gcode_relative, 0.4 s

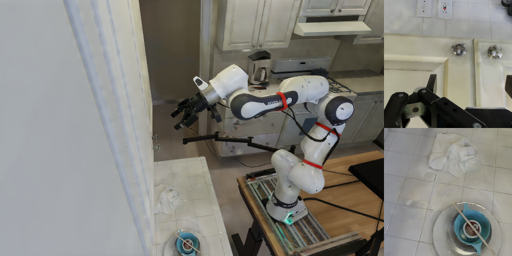R 547 -186 593, 81 -5 -59, 5 100 -1, 88. Camera 656 510 1082, -21 -77 -60, -96 26 0

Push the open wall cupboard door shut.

G4 P0
